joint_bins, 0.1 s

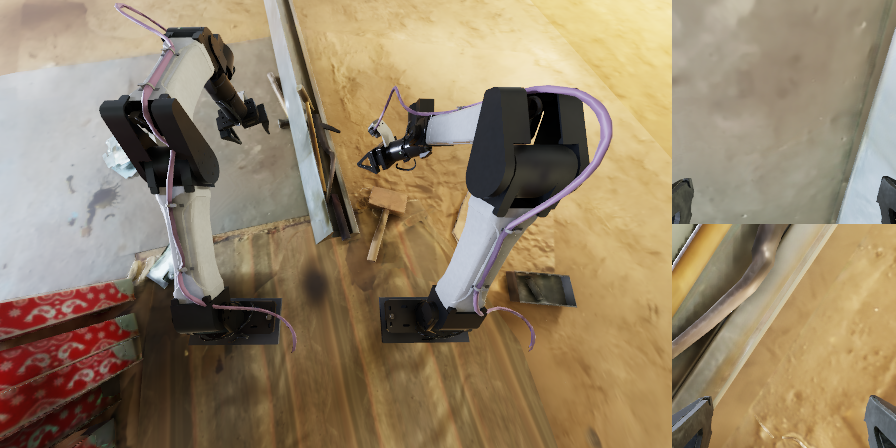R joints 0 131 80 -19 -42 -35, 461 -118 110, 25 67 -70, 72 -61 -33, 74. L joints 3 154 145 -80 7 -16, 515 242 149, 4 -11 -99, 32 -94 12, 88. Camera 61 -4 655, 31 -2 -95, -1 -100 2

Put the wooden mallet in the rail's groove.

123 123 122 122 132 113 255 128 128 128 128 128 128 255
